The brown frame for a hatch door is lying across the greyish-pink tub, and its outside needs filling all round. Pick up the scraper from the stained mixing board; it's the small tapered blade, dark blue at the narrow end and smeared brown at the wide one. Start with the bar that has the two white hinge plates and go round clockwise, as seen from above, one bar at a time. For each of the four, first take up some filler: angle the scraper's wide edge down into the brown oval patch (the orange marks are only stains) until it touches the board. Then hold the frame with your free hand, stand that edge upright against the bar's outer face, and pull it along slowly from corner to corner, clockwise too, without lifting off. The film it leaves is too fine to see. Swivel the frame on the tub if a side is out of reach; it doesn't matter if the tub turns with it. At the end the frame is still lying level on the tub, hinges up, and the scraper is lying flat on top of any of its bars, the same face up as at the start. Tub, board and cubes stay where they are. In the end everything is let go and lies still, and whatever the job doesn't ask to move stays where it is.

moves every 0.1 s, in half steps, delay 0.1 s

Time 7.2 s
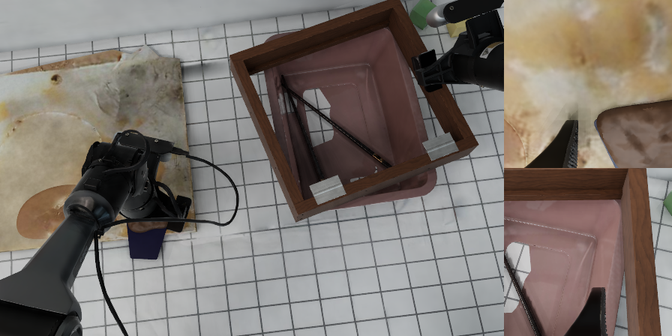C571 R564694363479581555593500536069 L454736314499600499597500474094

L500504498500500500492
L500504498498500500492
L500504498498500500492
L500504498498500500492
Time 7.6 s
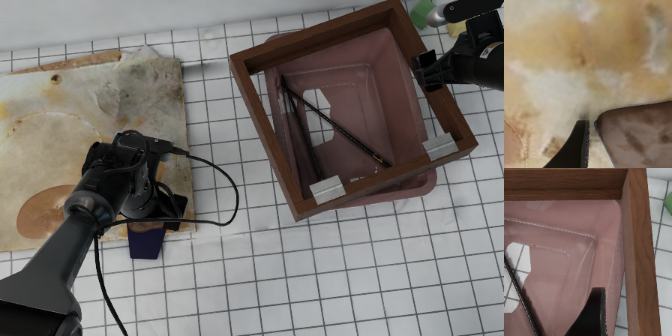C571 R564694363479581555593500536069 L454736314499600499597500474082

L500504498498500500492
L498504498498500500492
L498504498498500500492
L500504498500500500495
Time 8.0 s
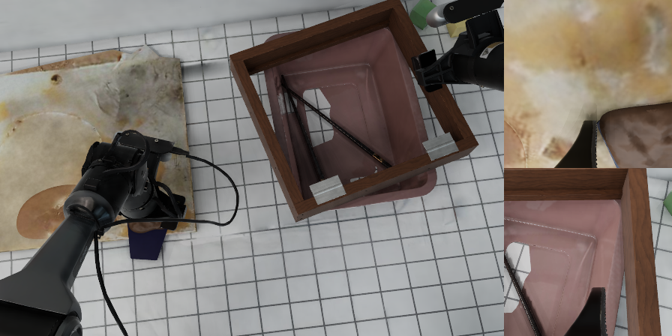C571 R564694363479581555593500536069 L454736314499600499597500474076

L500504498500500500495
L500504498500500500506
hold
hold
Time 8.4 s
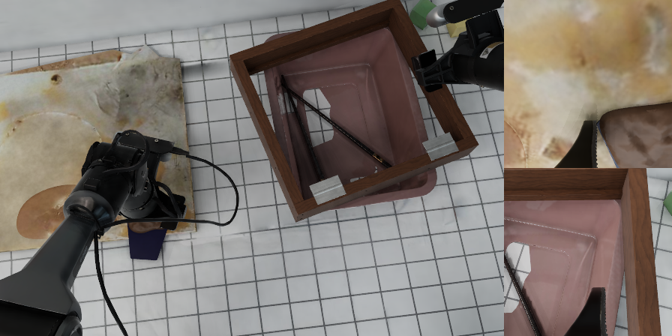C571 R564694363479581555593500536069 L454736314499600499597500474076

hold
L502502514
L506500527
L506500527
L506500529509498497500
L506498529517498496500
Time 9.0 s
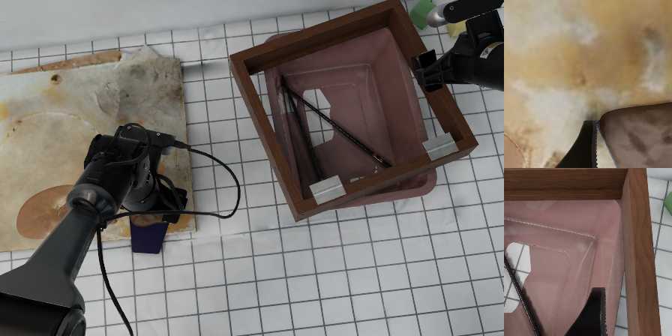C571 R564694363479581555593500536069 L455736316500600499597500474076

L505498533521496495500
L506498537525496494500
L505498533521496495500
L504496529529494492500
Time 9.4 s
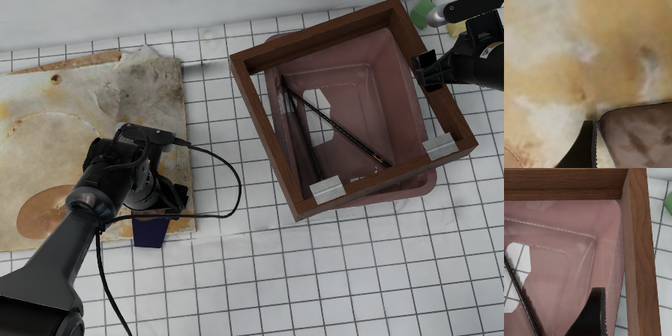C571 R564694363479581555593500536069 L456736319502600507597500474076

L502496525540492490500
L501494522548492487500
L502492527553490486500
L502492527552490488500
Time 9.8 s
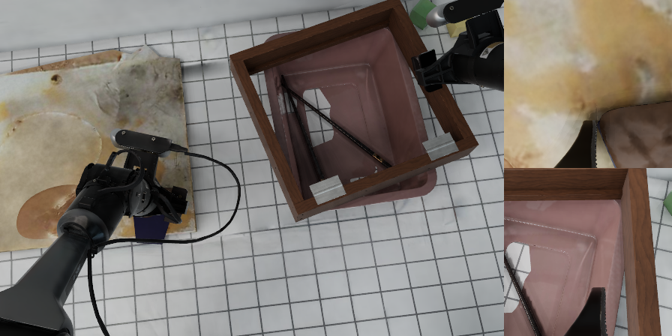C571 R564694363479581555593500536069 L456736321507596528597500476077

L502490525552492488500
L501490520552494488500
L501490518550498489500
L502490516550498489500
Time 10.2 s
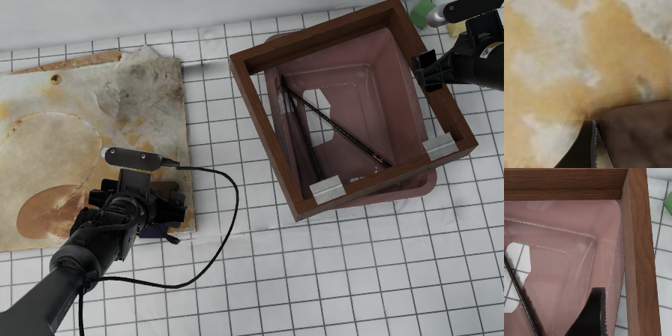C571 R564694363479581555593500536069 L456736323511586551598500479076

L500490514550498489500
L500488514550498489500
L502488514550500489500
L504488513550500489500
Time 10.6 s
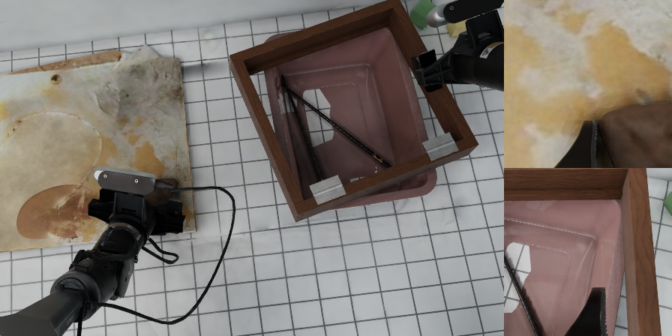C571 R564694363479581555593500536069 L456736324514568571598500480076

L504486513550500489500
L507486509534502491500
L507488507519502495500
L507490505507502495500
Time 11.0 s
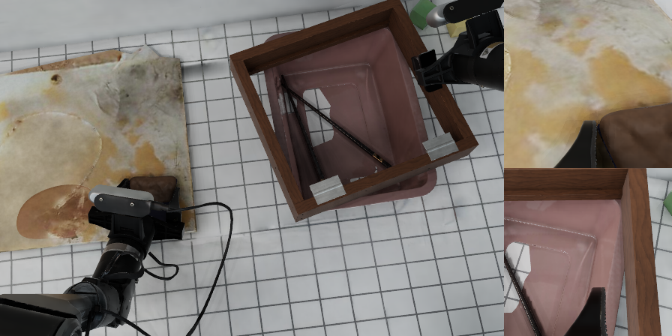C571 R564694363479581555593500536069 L456735325516550585598501481076

L507490505
L507490505
L505490505
L505492505
